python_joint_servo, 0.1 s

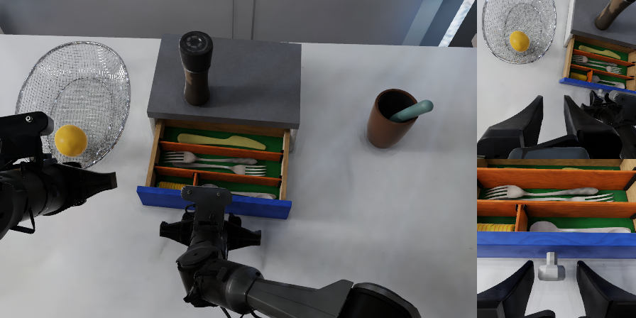R joints 63 124 -76 -62 42 111, 342 36 34, 68 -5 -73, -7 -100 0, 49. L joints -16 68 -60 0 53 -24, 303 224 247, 54 -10 -83, 7 -98 17, 25. Camera 5 7 861, 49 -1 -87, 2 -100 3
right.servo_j([1.103, 2.160, -1.321, -1.081, 0.738, 1.936])
right.gripper.move(0.049)
left.servo_j([-0.277, 1.194, -1.053, -0.007, 0.917, -0.420])
left.gripper.move(0.025)

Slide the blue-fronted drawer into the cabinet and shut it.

right.servo_j([1.103, 2.150, -1.328, -1.063, 0.751, 1.919])
right.gripper.move(0.008)
left.gripper.move(0.026)
